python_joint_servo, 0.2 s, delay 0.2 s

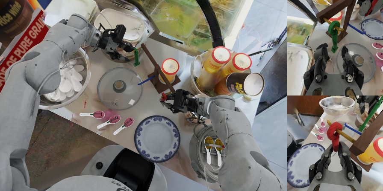R joints -173 89 104 -48 -22 -44 -70, 445 35 140, -25 92 -30, 97 26 0, 16. L joints 4 -62 62 -23 35 -57 73, 555 267 151, 22 -86 -45, -97 -25 0, 41. Camera 240 13 891, 23 13 -96, 49 -87 0
right.servo_j([-3.018, 1.546, 1.815, -0.833, -0.389, -0.763, -1.226])
right.gripper.move(0.016)
left.servo_j([0.066, -1.074, 1.089, -0.402, 0.615, -0.996, 1.273])
left.gripper.move(0.041)

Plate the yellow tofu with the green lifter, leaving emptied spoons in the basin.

right.servo_j([-2.947, 1.544, 1.825, -0.967, -0.349, -0.709, -1.173])
right.gripper.move(0.000)
left.gripper.move(0.042)
